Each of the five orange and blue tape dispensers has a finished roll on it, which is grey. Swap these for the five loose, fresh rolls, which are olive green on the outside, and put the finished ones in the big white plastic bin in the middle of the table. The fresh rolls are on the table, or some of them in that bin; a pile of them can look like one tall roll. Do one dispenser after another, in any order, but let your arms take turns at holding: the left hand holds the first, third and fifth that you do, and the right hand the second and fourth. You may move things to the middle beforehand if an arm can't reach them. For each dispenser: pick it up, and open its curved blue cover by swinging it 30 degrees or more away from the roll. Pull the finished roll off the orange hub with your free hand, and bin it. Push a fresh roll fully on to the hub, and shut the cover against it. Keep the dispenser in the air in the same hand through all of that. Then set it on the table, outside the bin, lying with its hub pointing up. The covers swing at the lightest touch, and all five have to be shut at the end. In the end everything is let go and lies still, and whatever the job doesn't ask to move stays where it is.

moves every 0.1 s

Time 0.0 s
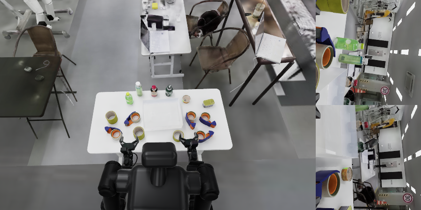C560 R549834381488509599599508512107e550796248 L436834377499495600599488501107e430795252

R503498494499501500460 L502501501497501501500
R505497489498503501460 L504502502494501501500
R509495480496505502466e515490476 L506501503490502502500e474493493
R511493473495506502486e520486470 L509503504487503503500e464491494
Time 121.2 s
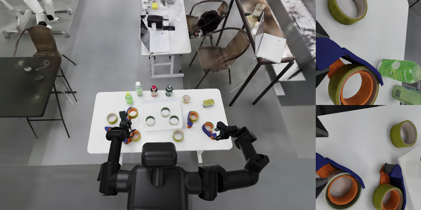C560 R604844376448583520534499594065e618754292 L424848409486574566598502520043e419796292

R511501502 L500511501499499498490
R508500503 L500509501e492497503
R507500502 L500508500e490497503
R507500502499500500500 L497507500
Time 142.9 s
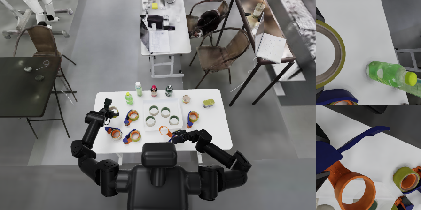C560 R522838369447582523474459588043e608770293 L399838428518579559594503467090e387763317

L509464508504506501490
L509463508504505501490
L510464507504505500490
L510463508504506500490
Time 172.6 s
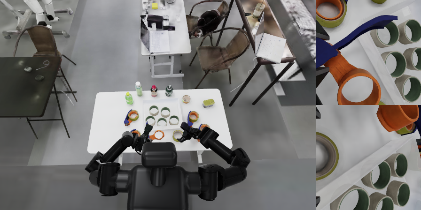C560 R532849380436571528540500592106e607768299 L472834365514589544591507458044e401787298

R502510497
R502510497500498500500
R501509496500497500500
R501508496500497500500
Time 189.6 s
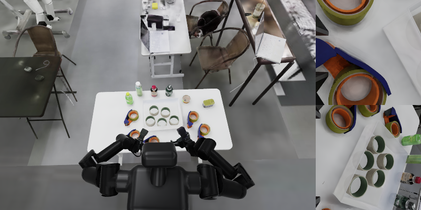C560 R526818364461571559584500554107e606776276 L462860360516594529589500454061e392780301

L500501499500500500506
hold
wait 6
L500495499
L500490499
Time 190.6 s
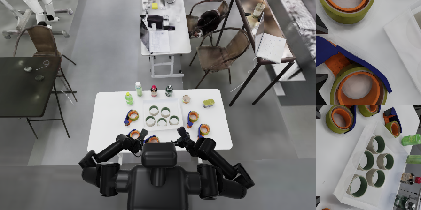C560 R526818364461571559584500554107e606776276 L462860359516594529589499454064e392780300

L498482500
L497477500
L497473500
L496471500
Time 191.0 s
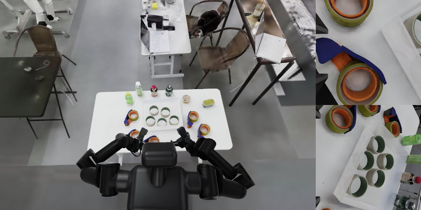C560 R526818364461571559584500554107e606776276 L462851358516595528589499454064e390778300

L496469500
L496469501
L497471501
L497474502
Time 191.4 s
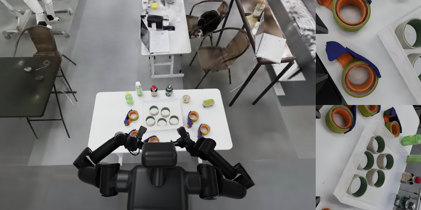C560 R526818364461571559584500554107e606776276 L461838356516595528589499454064e386775301

L497480502
L498484502
L498491502
L499496503
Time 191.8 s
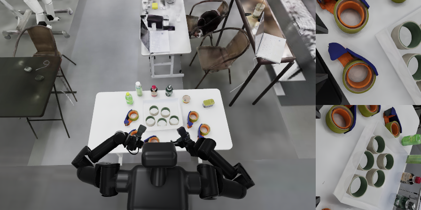C560 R526818364461571559584500554107e606776276 L461833356516595528589499454064e385773302

L498499502
L499499502
L499499502
L499499501
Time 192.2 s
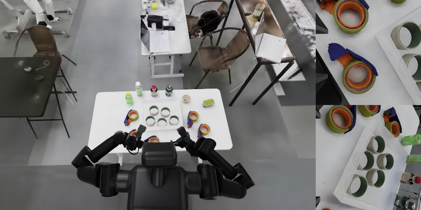C560 R526818364461571559584500554107e606776276 L460833356516594529589499454064e385773302

hold
hold
hold
hold
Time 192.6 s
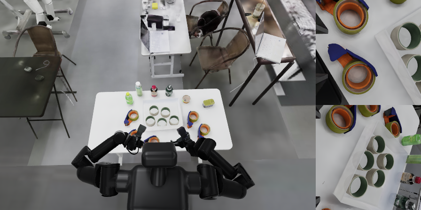C560 R526818364461571559584500554107e606776276 L460833356516594529589499454064e385773302

hold
hold
hold
hold
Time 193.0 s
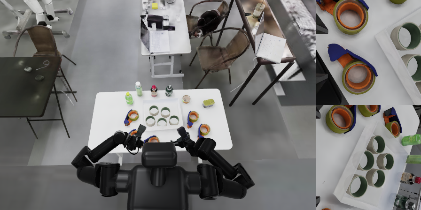C560 R526818364461571559584500554107e606776276 L460833356516594529589500454064e385773302

done
